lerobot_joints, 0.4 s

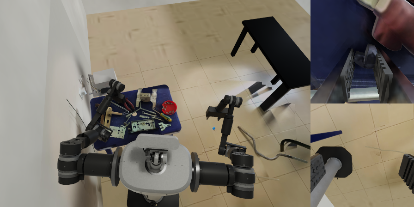R joints -69 76 100 -107 15 130 -5, 482 -416 81, -1 3 -100, 1 -100 -3, 80. L joints -121 -91 116 -78 -13 106 -4, 598 345 12, 0 0 -100, -38 -92 1, 20. Camera -171 3 1401, 49 2 -87, 7 -100 2
{"right_j1.pos": -68.7, "right_j2.pos": 75.6, "right_j3.pos": 99.7, "right_j4.pos": -106.7, "right_j5.pos": 14.5, "right_j6.pos": 130.4, "right_j7.pos": -5.3, "right_grip.pos": 100, "left_j1.pos": -121.3, "left_j2.pos": -90.8, "left_j3.pos": 116.0, "left_j4.pos": -77.9, "left_j5.pos": -13.4, "left_j6.pos": 106.4, "left_j7.pos": -4.2, "left_grip.pos": 25}

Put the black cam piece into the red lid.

{"right_j1.pos": -68.4, "right_j2.pos": 75.4, "right_j3.pos": 99.7, "right_j4.pos": -106.3, "right_j5.pos": 14.6, "right_j6.pos": 130.3, "right_j7.pos": -5.5, "right_grip.pos": 100, "left_j1.pos": -122.7, "left_j2.pos": -91.0, "left_j3.pos": 115.7, "left_j4.pos": -80.6, "left_j5.pos": -13.9, "left_j6.pos": 110.4, "left_j7.pos": -4.6, "left_grip.pos": 19}
